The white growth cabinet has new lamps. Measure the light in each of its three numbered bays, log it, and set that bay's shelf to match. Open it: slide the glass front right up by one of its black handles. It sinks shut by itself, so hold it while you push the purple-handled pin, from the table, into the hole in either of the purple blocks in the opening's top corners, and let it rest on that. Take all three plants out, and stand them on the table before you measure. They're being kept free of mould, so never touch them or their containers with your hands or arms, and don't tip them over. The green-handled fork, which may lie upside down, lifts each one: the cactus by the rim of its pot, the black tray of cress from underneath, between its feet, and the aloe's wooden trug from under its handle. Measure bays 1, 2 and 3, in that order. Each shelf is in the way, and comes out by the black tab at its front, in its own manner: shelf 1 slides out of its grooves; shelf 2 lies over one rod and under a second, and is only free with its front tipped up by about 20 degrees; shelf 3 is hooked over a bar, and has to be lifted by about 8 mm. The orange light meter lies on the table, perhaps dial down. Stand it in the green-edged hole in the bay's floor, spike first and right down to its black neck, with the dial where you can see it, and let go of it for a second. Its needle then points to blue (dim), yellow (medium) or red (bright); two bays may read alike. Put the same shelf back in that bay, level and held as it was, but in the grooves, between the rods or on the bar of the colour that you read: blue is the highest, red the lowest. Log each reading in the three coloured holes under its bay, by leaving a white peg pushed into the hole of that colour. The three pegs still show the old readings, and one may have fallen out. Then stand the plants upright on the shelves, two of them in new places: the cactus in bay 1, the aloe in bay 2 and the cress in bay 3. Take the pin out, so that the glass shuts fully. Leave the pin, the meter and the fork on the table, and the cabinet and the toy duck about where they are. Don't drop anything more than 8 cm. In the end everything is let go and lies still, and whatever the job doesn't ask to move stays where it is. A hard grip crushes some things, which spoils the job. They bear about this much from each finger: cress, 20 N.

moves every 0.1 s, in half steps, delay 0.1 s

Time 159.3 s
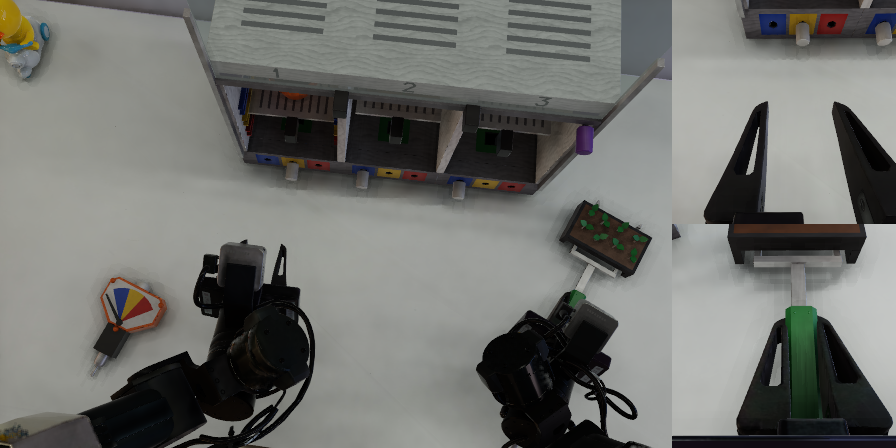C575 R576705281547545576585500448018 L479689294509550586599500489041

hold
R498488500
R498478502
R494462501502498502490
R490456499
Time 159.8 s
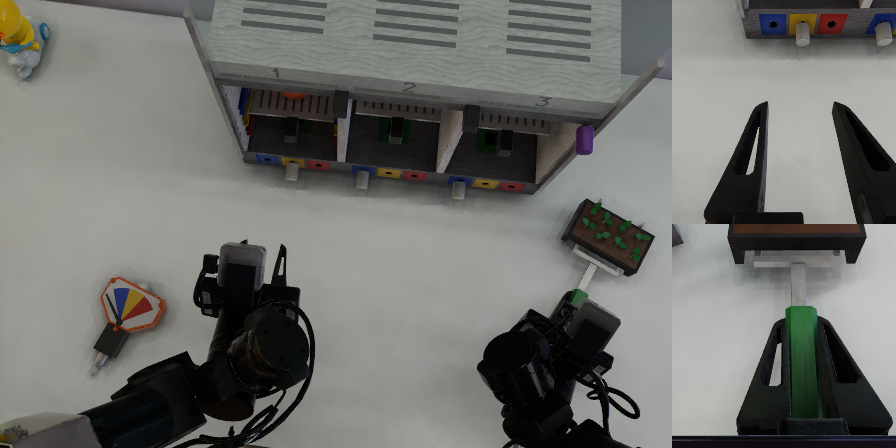C575 R576703281547545576585499448018 L479689294509550586599500489041

R479458493502494502490
R472464490504490501490
R454456489502482502490
R440444489500476502490
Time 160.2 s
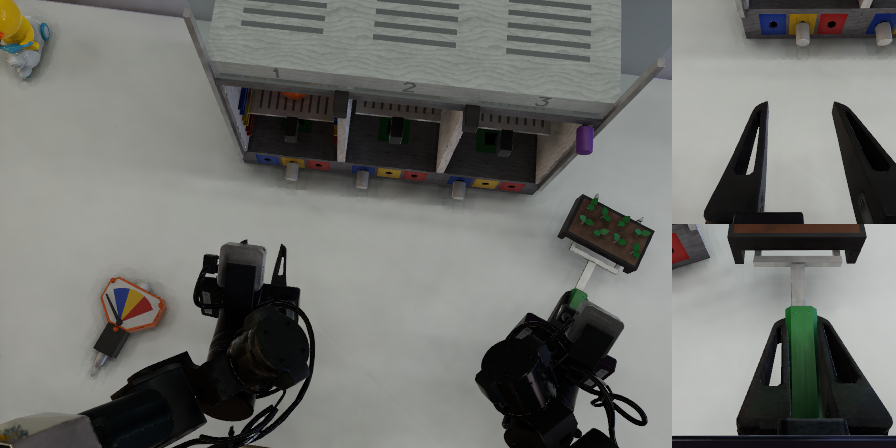C575 R572695280543545579588500452018 L479689294509550586599500489041

R422428495503470504490
R417420498502466502490
R419422500502466502490
R423426501500470502490
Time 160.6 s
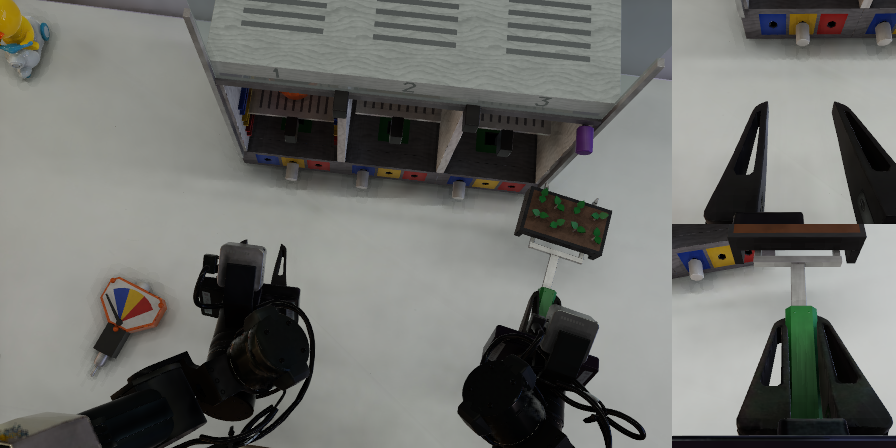C575 R558682278526545586596500471018 L479689294509550586599500489041

R438442503500476502490
R450452505500480502490
R473472520500488500490
R487484536
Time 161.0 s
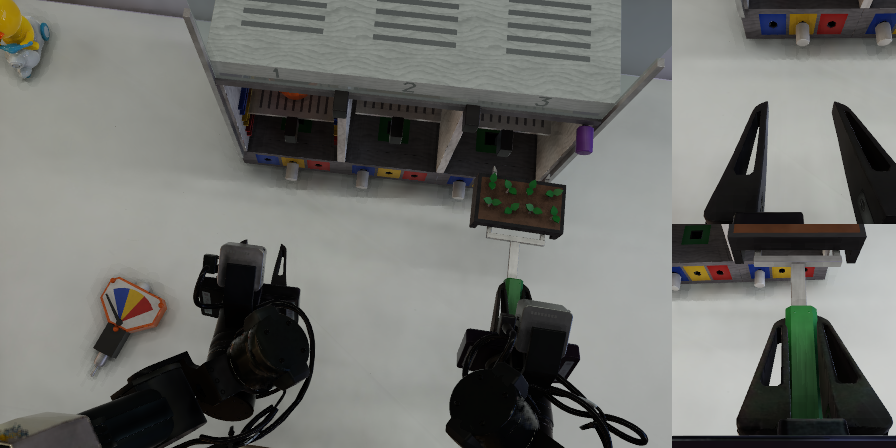C575 R547671279512545589599500487018 L479689294509550586599500489041

R499496535500498500490
R500502526
R500500514
R499500506
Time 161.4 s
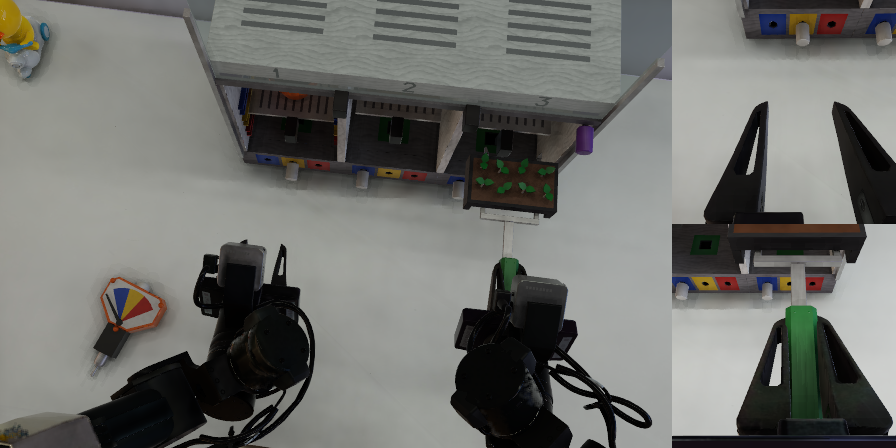C575 R546670284510545589599500489018 L479689294509550586599500489041

hold
R498502502
R498502502
hold
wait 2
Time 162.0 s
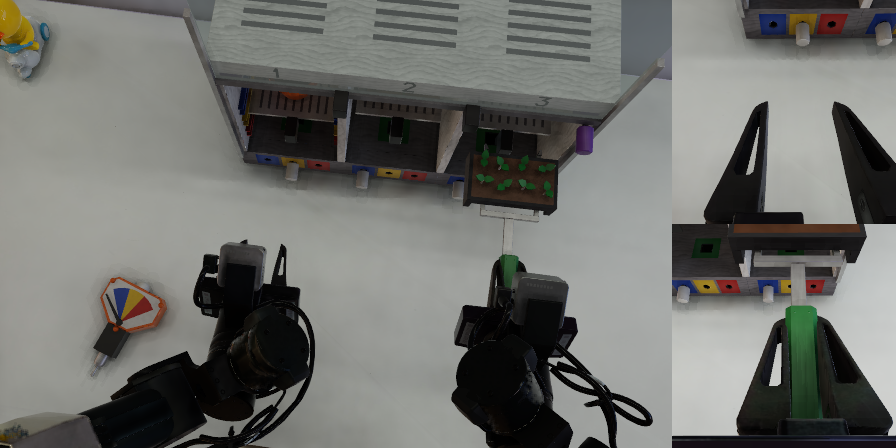C575 R546670285510545589599500489018 L479689294509550586599500489041

R501502510
R503504520
R506504542500502500490
R508504557
R511500573
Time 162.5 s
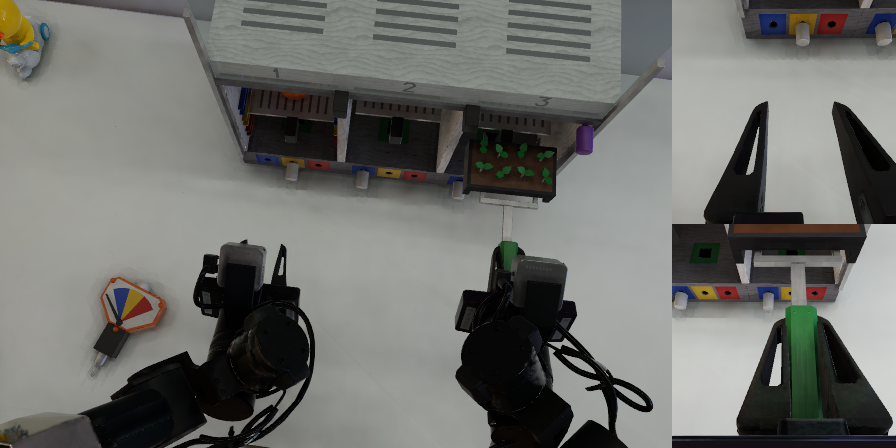C575 R546670289510545589599500489018 L479689294509550586599500489041

R512500579
R512498581
R510498579
R507500564
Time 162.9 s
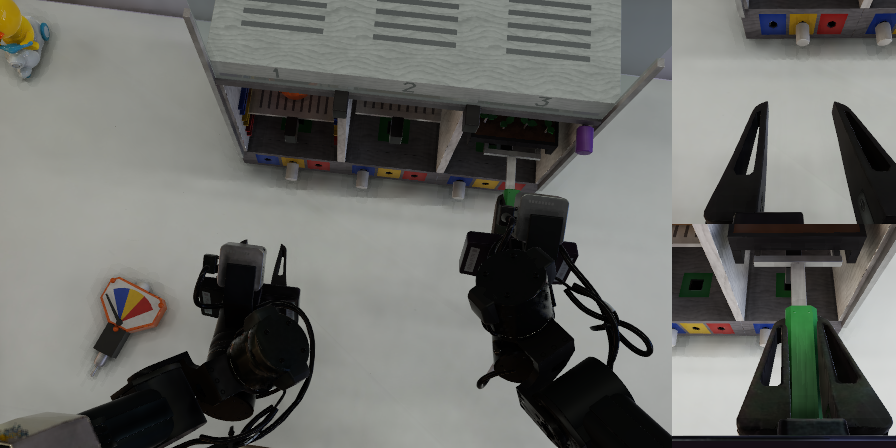C575 R548671305510545588599499489018 L479689294509550586599500489041

R505502546500500498490
R503508524
R502512512
R501514504
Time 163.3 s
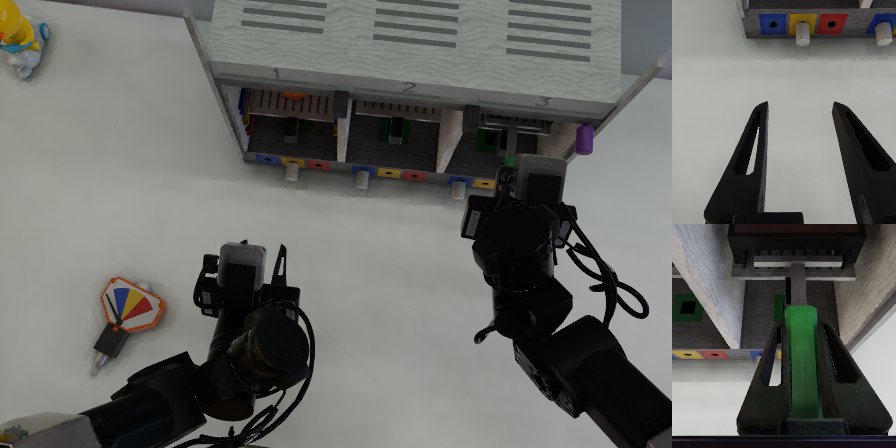C575 R549672313511545588599499489018 L479689294509550586599500489041

R500514500
R500514498
R500514500
R500510500
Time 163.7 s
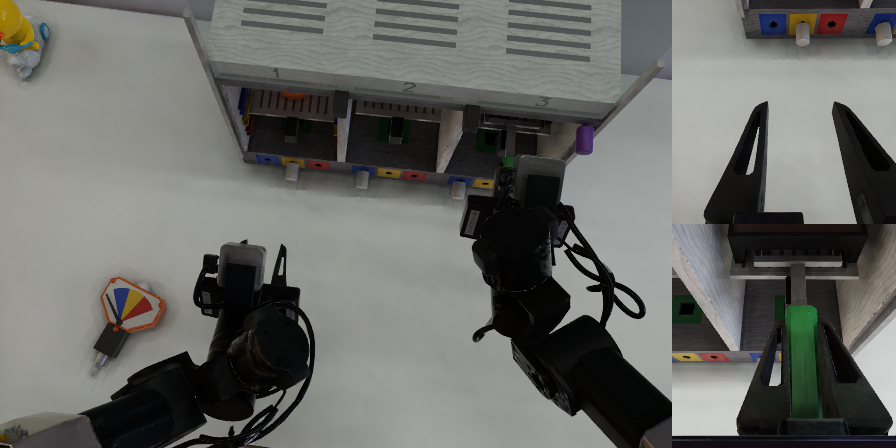C575 R549674313511544589599499488018 L479689294509550586599500489041

R498508500
R498504498
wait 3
R493500483
R489496465500500502490
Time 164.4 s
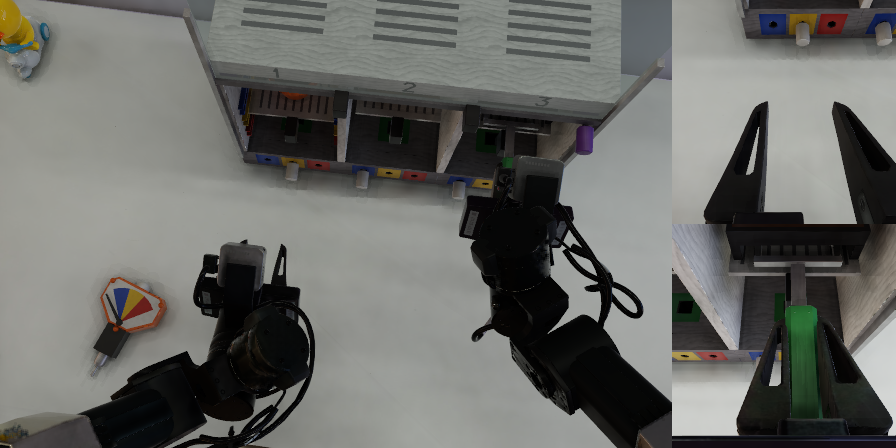C575 R549675313511545589599499488018 L479689294509550586599500489041

R487494451
R490492445
R494498442
R494500442
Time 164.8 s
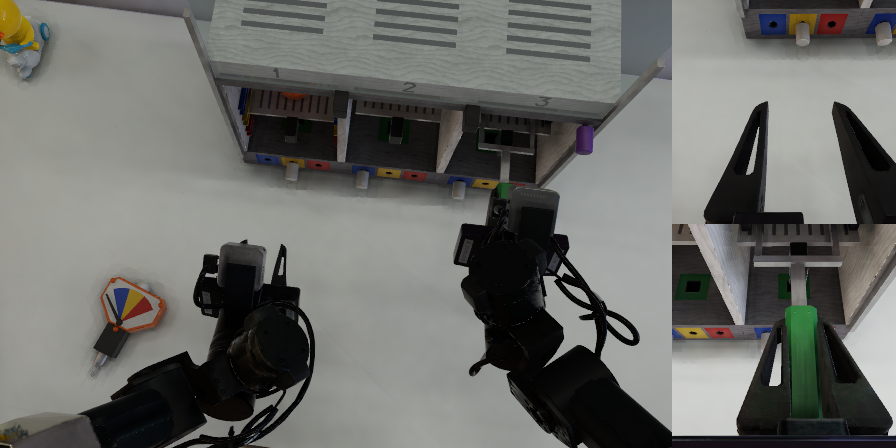C575 R547675305511545589599500488018 L479689294509550586599500489041

R491500439500498500490
R491498437
R490502417498496498490
R489508400
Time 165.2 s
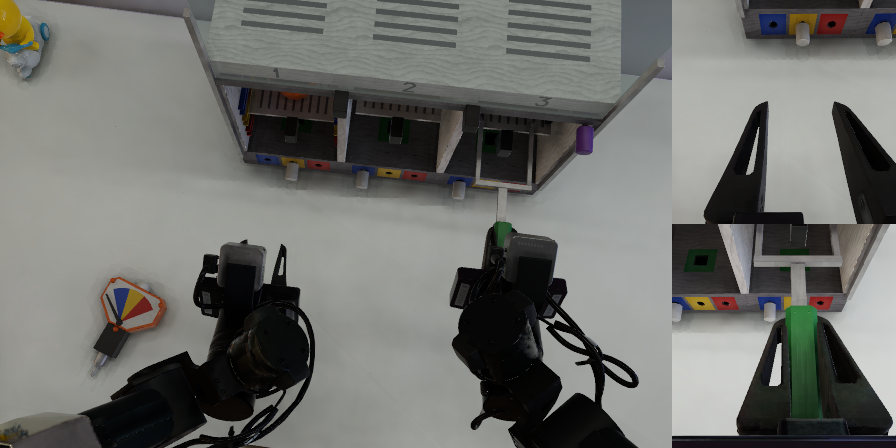C575 R546675293510545589599500489018 L479689294509550586599500489041

R493532408
R497554428
R501600449497500494490
R500630462495500493490
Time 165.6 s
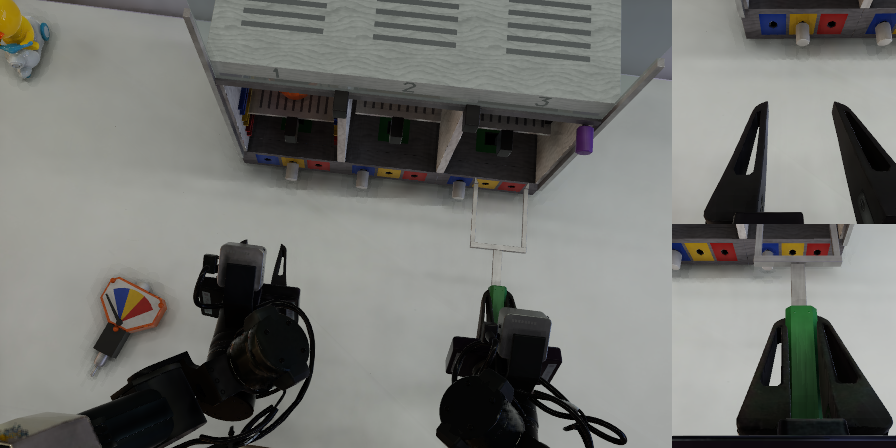C575 R545682277510545589599500489018 L479689294509550586599500489041

R502634469493500493490
R504614473
R502578486500500498490
R499556494502500500490
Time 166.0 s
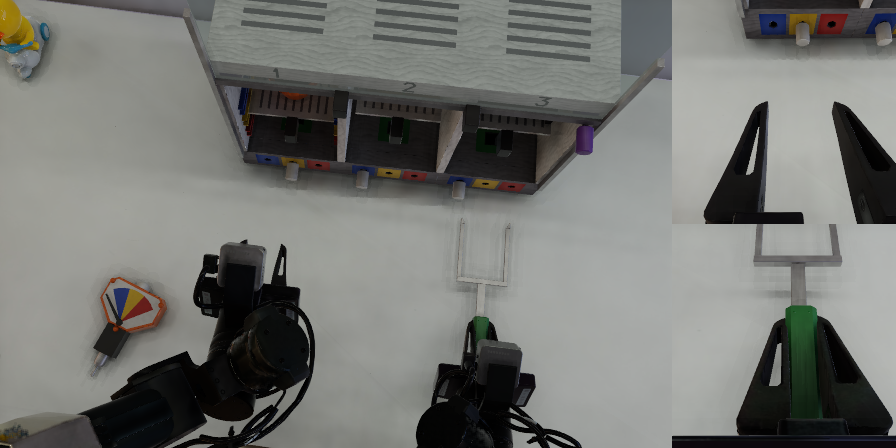C575 R545704272511546588599498489018 L479689294509550586599500489041

R500532498
R498518498500500502490
R500508498500500502525
R500504498500500500526
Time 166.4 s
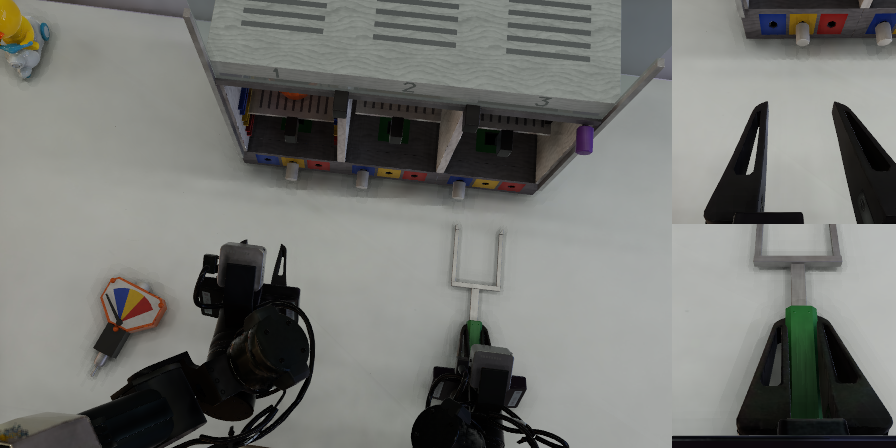C575 R544710272510545589599500489020 L479689294509550586599500489041

R502504498500500500520
R502504500
R495482495500500502500
R489458492503498504500
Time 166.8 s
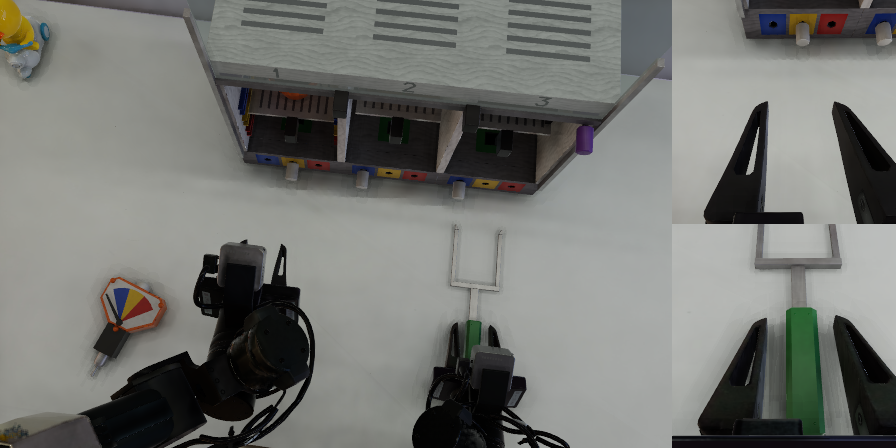C575 R544710272510545589599500489042 L479689294509550586599500489041

R491420491507498505495
R499402490507500505495
R522388523507502505500
R538384555507504503500
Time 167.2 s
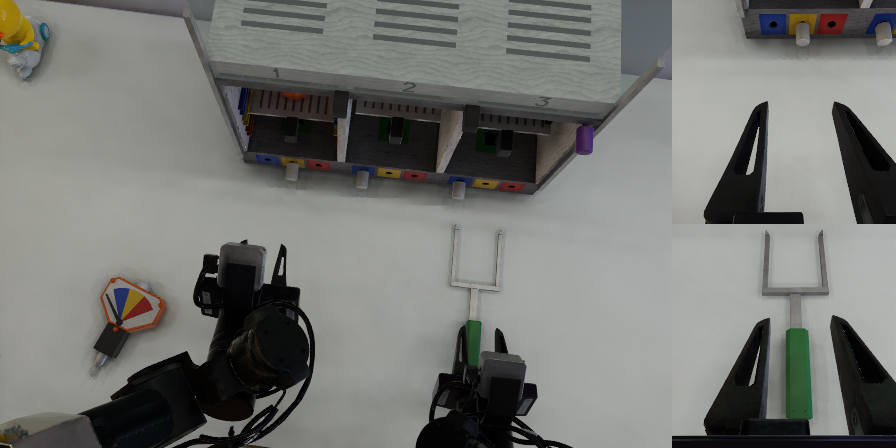C575 R544696271509543590599501490038 L479689294509550586599500489041

R549380570510508503500
R544378568510504503500
R540378567510502503500
R542376567510504501500
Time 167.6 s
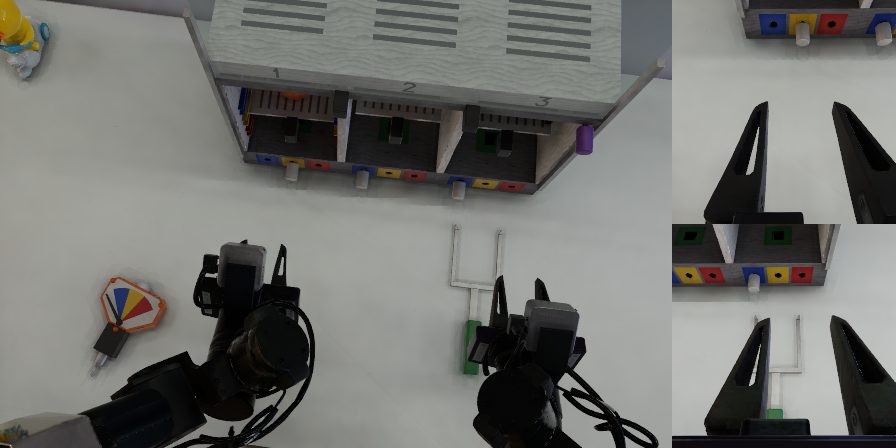C575 R551674283510539592599501489038 L479689294509550586599500489041

R540384567508504499500
R540390567508504499500
R535424572
R527460577502502498500
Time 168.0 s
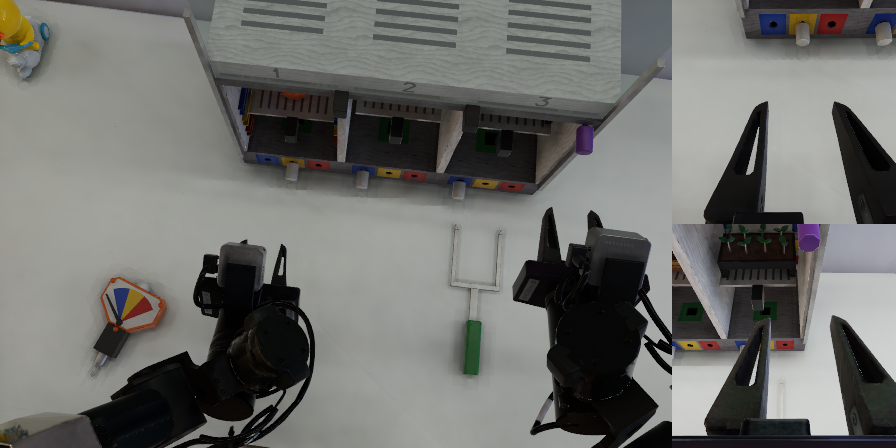C575 R558652296511534594599501488038 L479689294509550586599500489041

R515492560498500498500
R506506542
R503504520
R503502508
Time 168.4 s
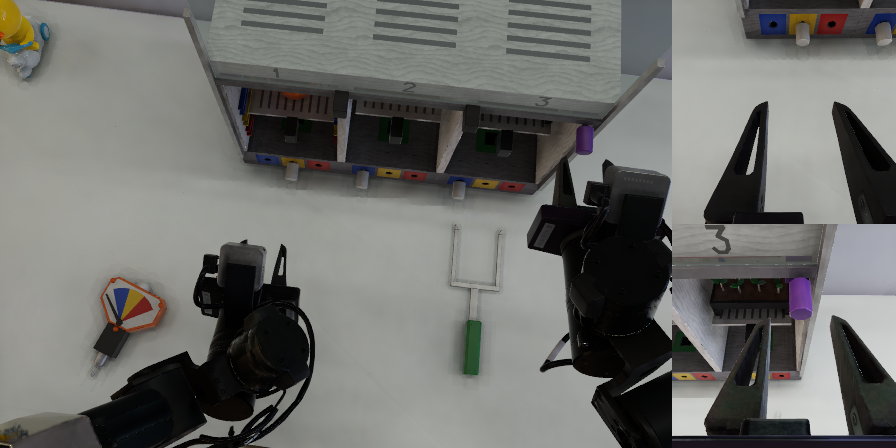C575 R561650306511534593599500488038 L479689294509550586599500489041

hold
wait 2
R501504510
R503506520
R504508528502500500500
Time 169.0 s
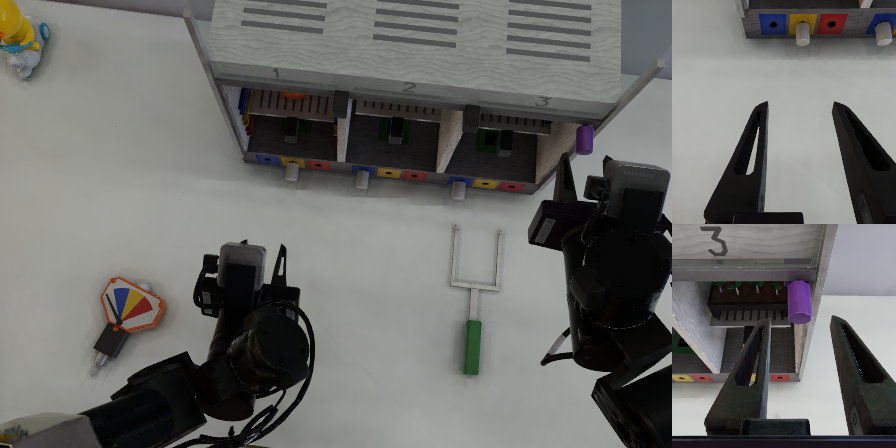C575 R561650308511535593599500488038 L479689294509550586599500489041

R505506532
R504506528
R503504524
R502500514500500500463
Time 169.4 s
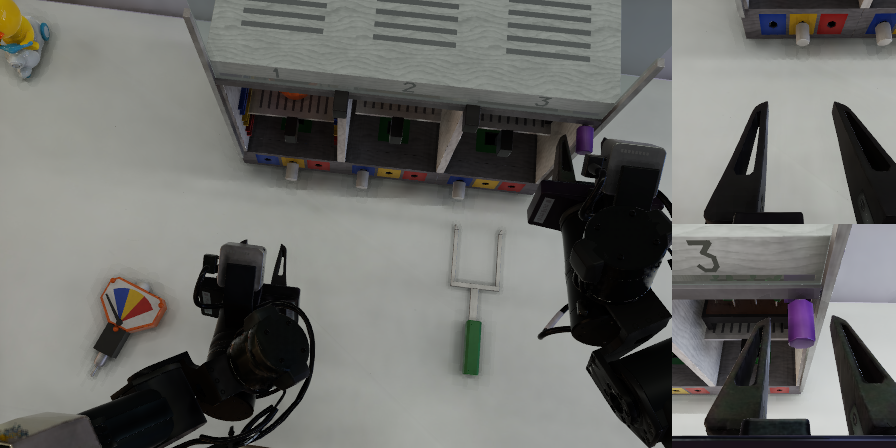C575 R562652313511534593599500488038 L479689294509550586599500489041

R501498506500500500463
R500500502500500500478
R500500500500500500487
R500500500500500500487
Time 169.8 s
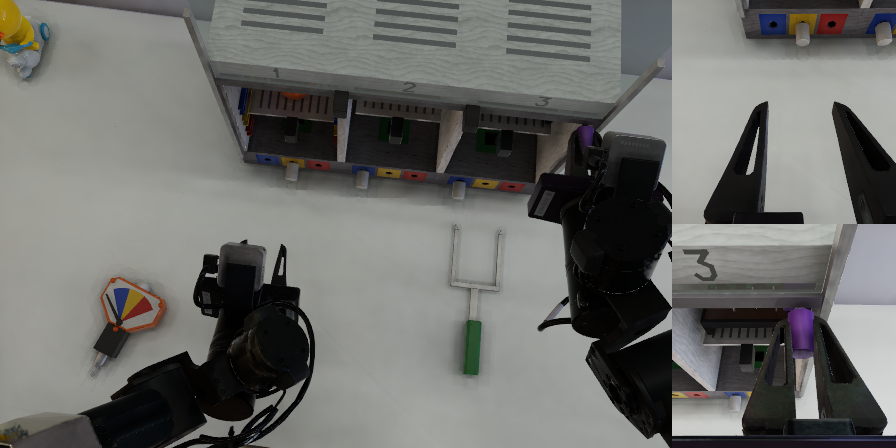C575 R562652314511534593599500488014 L479689294509550586599500489041

R500500500500500500487
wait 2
R495500482
R491500465496498501490
R488496449494498501490
R487494441494498501490
R490512433490498499490
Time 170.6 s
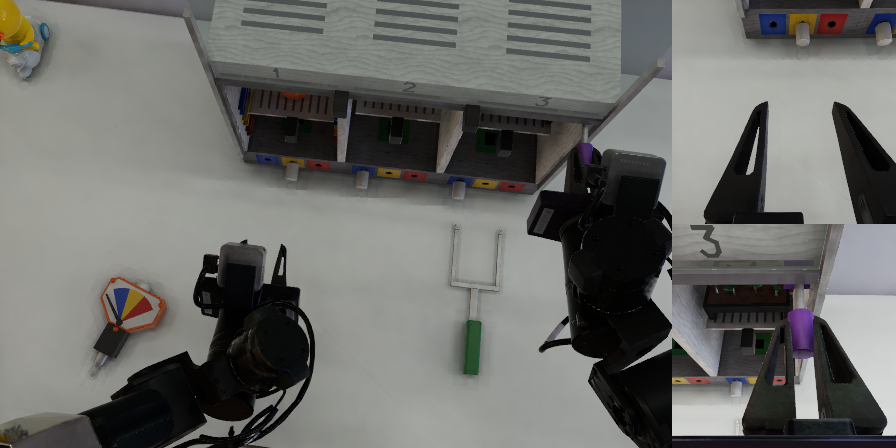C575 R561652308511536593599500488014 L479689294509550586599500489041

R497530424486500500490
R505574439488500500490
R510608458494498499490
R514642470493500497490
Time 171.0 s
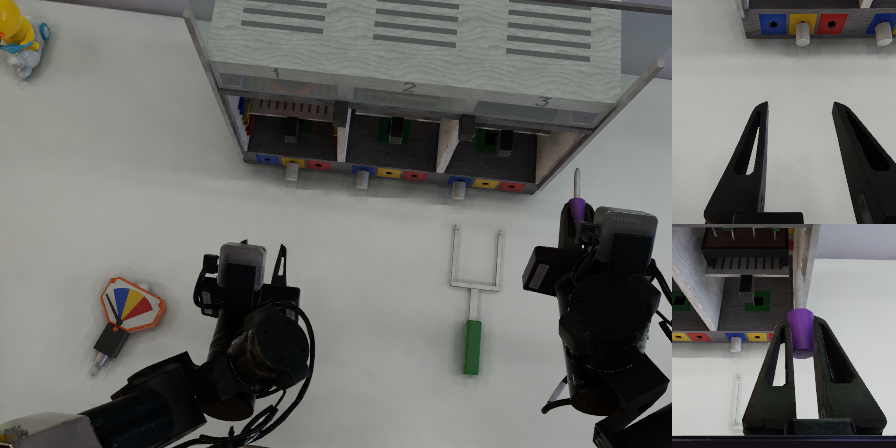C575 R561661296510542590599499489014 L479689294509550586599500489041

R514656470493500495490
R514656470493500497490
R515654467493500497490
R514634472
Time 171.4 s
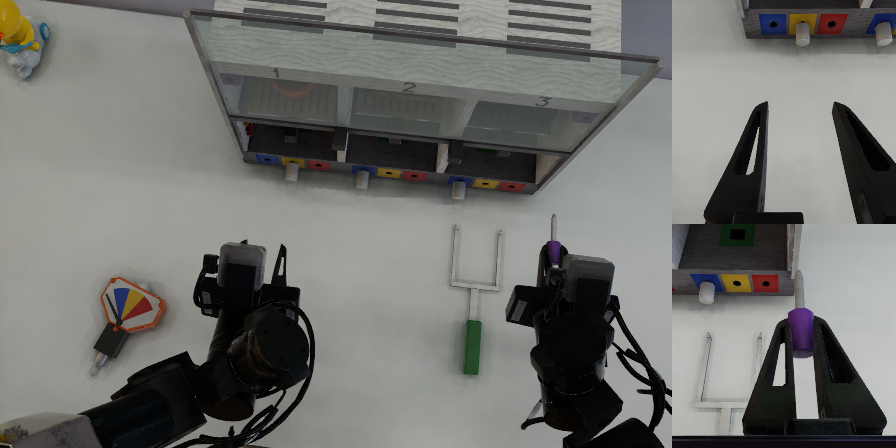C575 R563688292511543590599498489014 L479689294509550586599500489041

R510622474
R506588485500500500490
R503564492
R499534496502500502490
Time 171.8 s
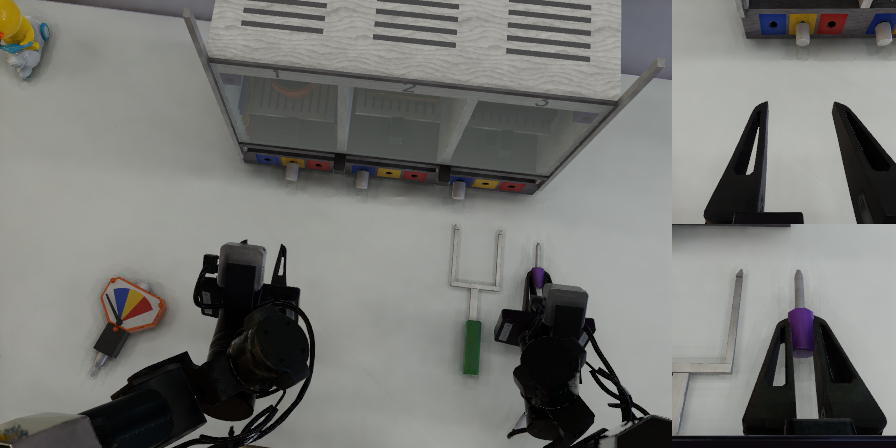C575 R565708289511543589599498489014 L479689294509550586599500489041

R498516500
R498506500502500502523
R498500498502500502523
R500502498500500500518
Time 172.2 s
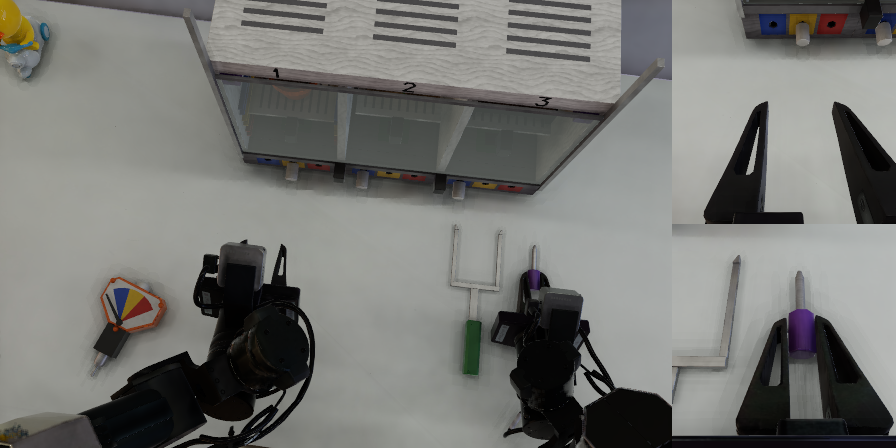C575 R564711289510542590599499489026 L479689294509550586599500489041

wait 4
R500500500
R502500500
R495472497505500503500
R491446493507500505500
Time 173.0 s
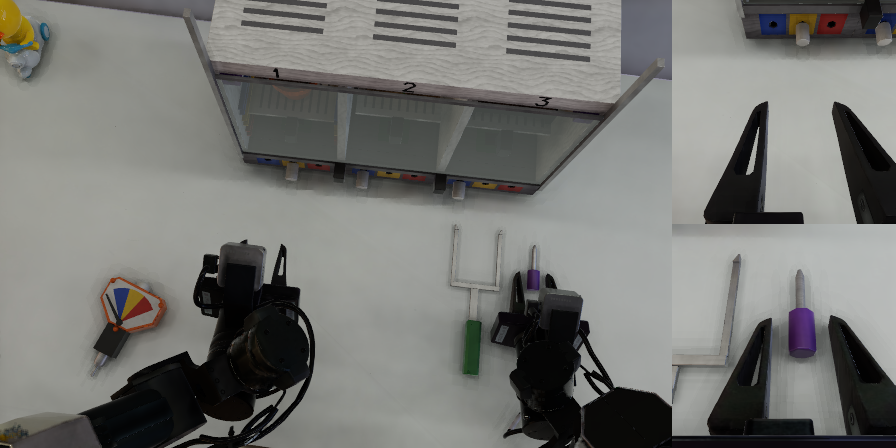C575 R564711289510542590599499489036 L479689294509550586599500489041

R489412483507500505500
R492394475507500503500
R497416478504500501500
R502450488500500500500
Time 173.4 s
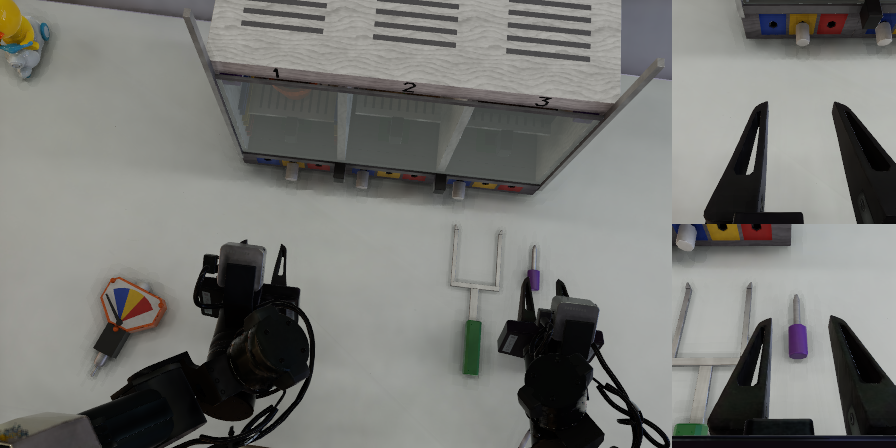C575 R564697285510541591599501489036 L479689294509550586599500489041

R503484495
R500490500
R500494500
R500496500
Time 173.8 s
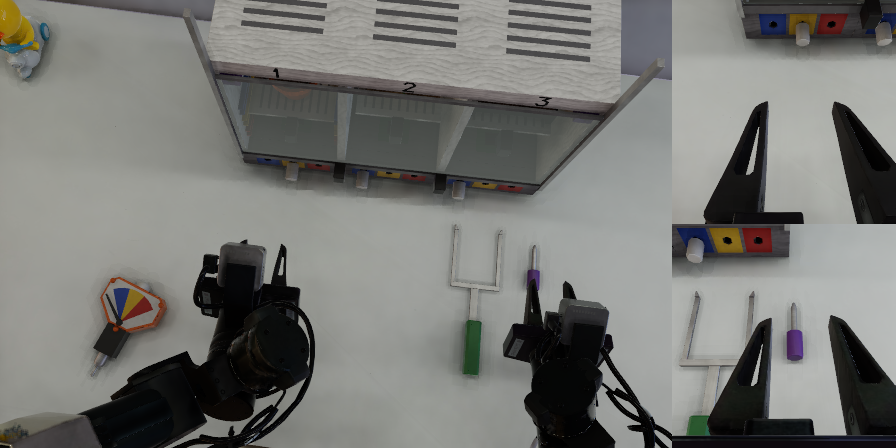C575 R564693284511542590599500489036 L479689294509550586599500489041

R500496500
hold
hold
hold
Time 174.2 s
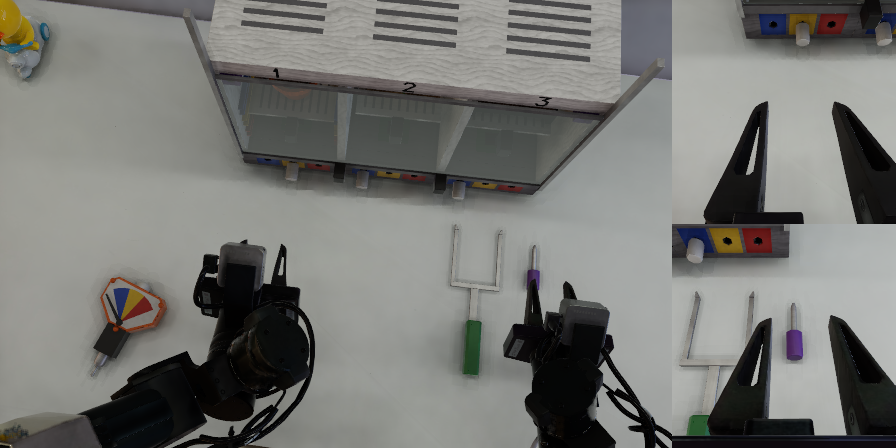C575 R564693284510542590599500489036 L479689294509550586599500489041

hold
hold
hold
hold
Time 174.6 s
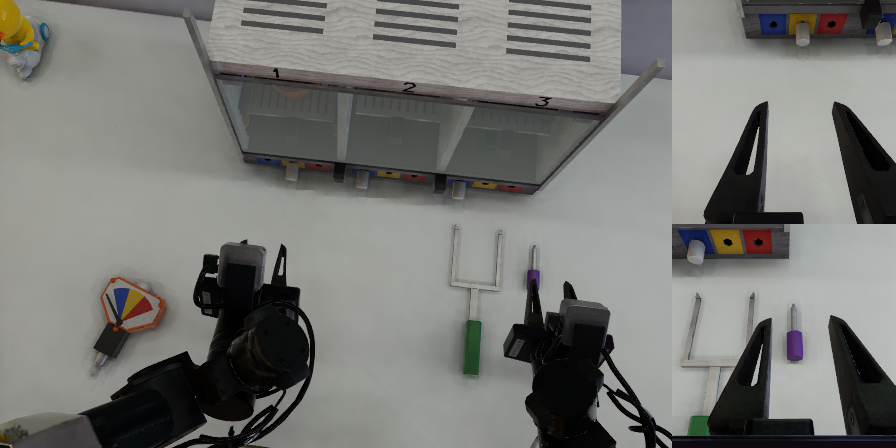C575 R564693284510541590599500489036 L479689294509550586599500489041

hold
hold
hold
hold
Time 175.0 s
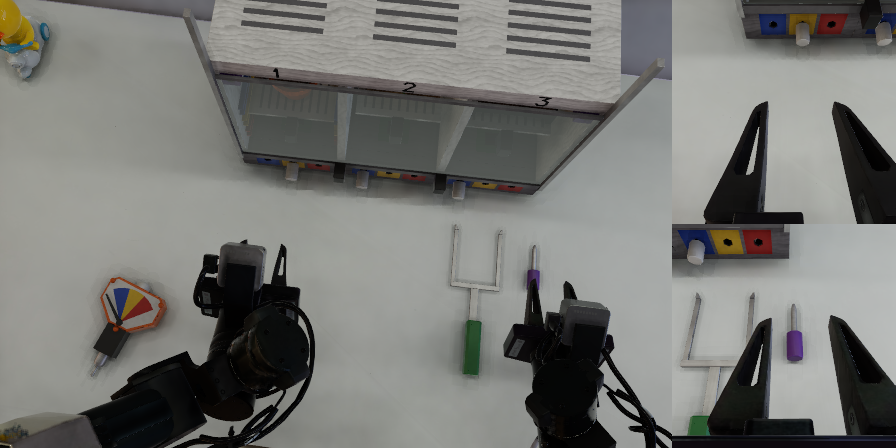C575 R564693284510541590599500489036 L479689294509550586599500489041

done
